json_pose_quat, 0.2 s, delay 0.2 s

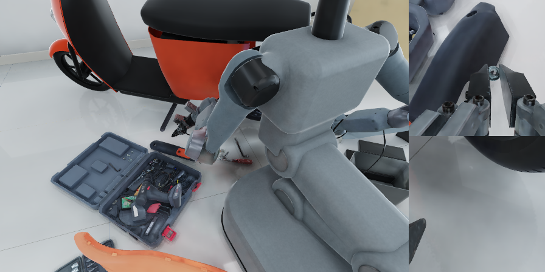R 290 -335 98, 76 22 -60, 28 -96 0, 101. L 508 276 98, 37 58 -73, 84 -54 -1, 10. Camera -390 541 1033, 62 -32 -71, -46 -89 0
{"right": {"position": [0.290, -0.335, 0.098], "rotation": [0.063, -0.887, -0.127, -0.440], "gripper": 0.101}, "left": {"position": [0.508, 0.276, 0.098], "rotation": [0.180, -0.818, -0.442, -0.321], "gripper": 0.010}}

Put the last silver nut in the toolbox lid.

{"left": {"position": [0.519, 0.337, 0.115], "rotation": [0.157, -0.843, -0.392, -0.332], "gripper": 0.000}}
